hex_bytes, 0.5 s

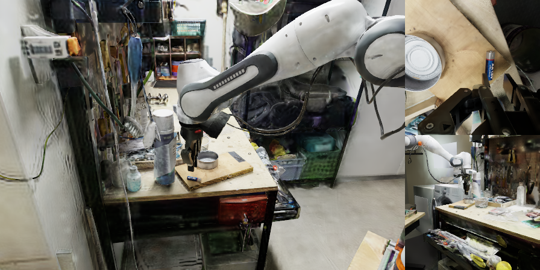R -29 486 759, 0 100 0, -32 0 -95, 26. Camera 564, 0 44 90, 100 -1 0

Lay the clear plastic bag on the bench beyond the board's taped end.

8048027FC800800800B5F
